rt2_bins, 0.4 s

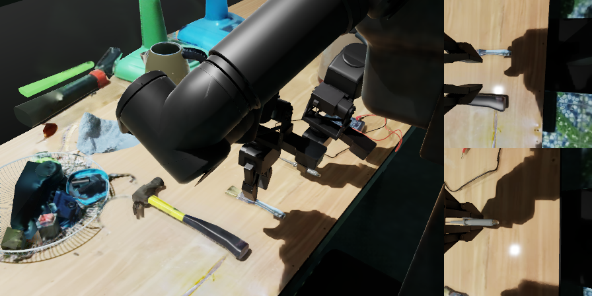R 175 -72 28, 21 0 -98, -1 100 0, 12. L 175 156 112, 3 1 -100, -5 100 0, 38. Camera -204 769 766, 49 -63 -61, -79 -61 1

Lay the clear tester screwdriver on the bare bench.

0 128 128 122 128 128 128 255 128 128 128 128 128 128 162
